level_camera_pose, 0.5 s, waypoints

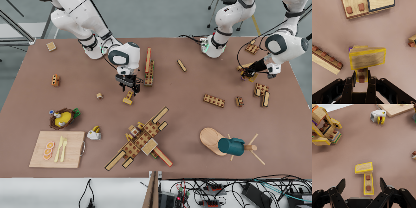R -213 856 393, -22 85 -48, -91 0 42, 90. L 667 850 554, -23 96 14, -55 0 -83, 32. Camera 939, -2 94 34, 100 2 0
R447714348478585452409500542090 L667713388477596514445500417032

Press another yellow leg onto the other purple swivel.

R447714348478585452409500542089 L677719389478596515445500417000
